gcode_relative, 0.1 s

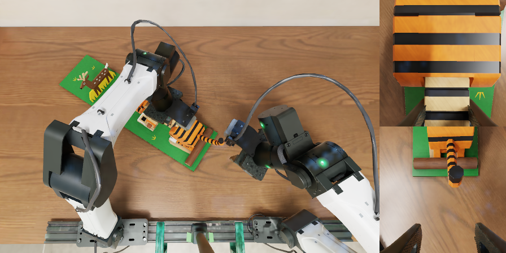R 199 -96 188, 26 41 -87, 84 -54 -1, 46. L 322 83 119, -12 -19 -97, -85 53 0, 31. Camera 65 33 784, 33 -1 -95, -1 -100 0

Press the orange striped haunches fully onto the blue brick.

T1 G91 G1 X0.1 Y0.1 Z0.3 A0.0 B0.0 C0.0 S45.9
T2 G91 G1 X-2.6 Y-2.8 Z-3.1 A0.0 B0.0 C0.0 S0.0
